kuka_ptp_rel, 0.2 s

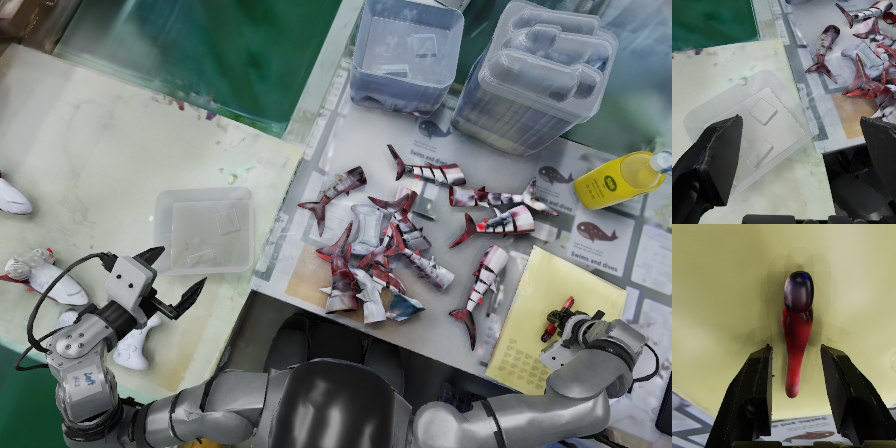R joints -81 -82 131 47 -51 -46 -22, 207 -428 20, 17 -7 -98, 48 88 2, 32. L joints 39 66 106 -36 -63 86 -59, 161 276 231, 74 -34 -58, -38 -92 4, 80. Camera 149 39 858, 20 2 -98, 19 -98 2

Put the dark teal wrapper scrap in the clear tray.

R: PTP_REL {A1 -0.11, A2 -0.15, A3 0.04, A4 -0.28, A5 -0.05, A6 0.17, A7 0.01}
R: GRIP(34.5)
